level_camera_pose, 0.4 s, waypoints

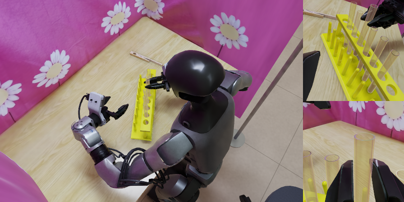R -3 875 598, -98 5 -18, -17 3 98, 14. L -109 833 492, 59 26 76, 80 -28 -53, 81. Camera 1027, 1 86 51, 100 -2 0
R499719400402505482483503598014 L473708373559526576580472447081

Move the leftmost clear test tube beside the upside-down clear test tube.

R500727399401505486486502599027 L473708373559525576580472447082
